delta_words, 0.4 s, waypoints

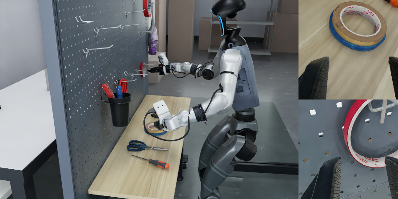R 5 447 1636, -89 17 41, 44 18 88, 31. L 47 540 1122, -22 41 88, 90 -25 34, 42. Camera 664, 0 36 93, 100 0 0

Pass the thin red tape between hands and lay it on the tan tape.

R left 39 down 5 away 7 tipnear 1 tipright 2 open 1 L right 0 tipaway 0 open 1
